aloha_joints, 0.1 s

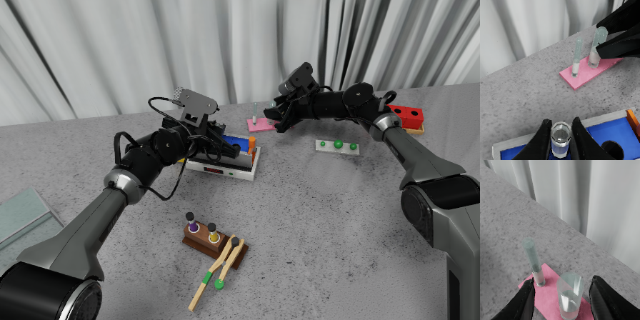R joints 2 133 -114 60 44 -79, 597 -114 70, 59 64 -50, 73 -68 -1, 37. L joints -25 113 -92 -34 21 37, 512 30 108, 70 -51 -50, -59 -81 0, 13. Camera 8 50 657, 60 -8 -80, -14 -99 0
[-0.431, 1.973, -1.601, -0.601, 0.366, 0.648, 0.13, 0.028, 2.317, -1.993, 1.054, 0.762, -1.380, 0.37]

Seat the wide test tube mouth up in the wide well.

[-0.431, 1.973, -1.601, -0.601, 0.367, 0.648, 0.00, 0.030, 2.329, -2.003, 1.052, 0.748, -1.381, 0.37]
